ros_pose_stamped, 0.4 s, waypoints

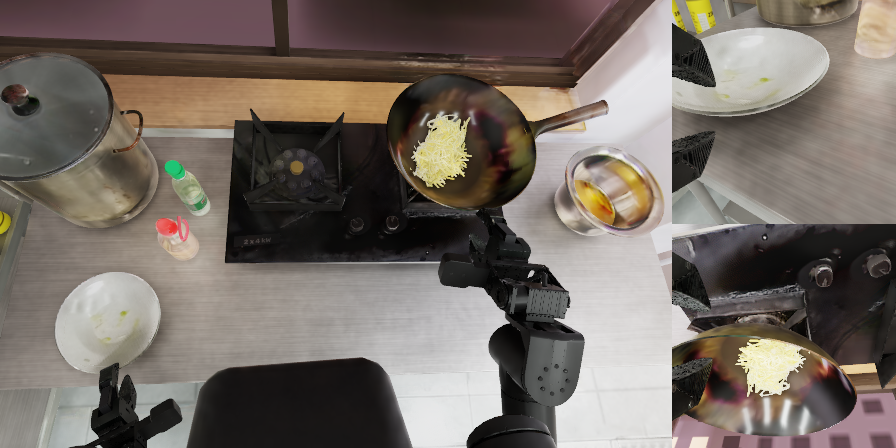R 404 -369 334, 71 -6 -70, 69 -8 72, 44. L 138 414 66, 67 32 -66, -60 -28 -75, 44. Camera 142 -9 1076, 33 -8 -94, -3 -100 8
right_pose: {position: {x: 0.4044, y: -0.3685, z: 0.3339}, orientation: {x: 0.685, y: 0.616, z: 0.265, w: 0.285}}
right_gripper: {position: 0.0437}
left_pose: {position: {x: 0.1384, y: 0.4137, z: 0.0656}, orientation: {x: -0.769, y: 0.490, z: -0.218, w: 0.347}}
left_gripper: {position: 0.0436}

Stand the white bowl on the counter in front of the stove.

right_pose: {position: {x: 0.4045, y: -0.3683, z: 0.3340}, orientation: {x: 0.684, y: 0.617, z: 0.265, w: 0.285}}
right_gripper: {position: 0.0446}
left_pose: {position: {x: 0.1622, y: 0.4227, z: 0.0431}, orientation: {x: -0.769, y: 0.491, z: -0.218, w: 0.346}}
left_gripper: {position: 0.0438}
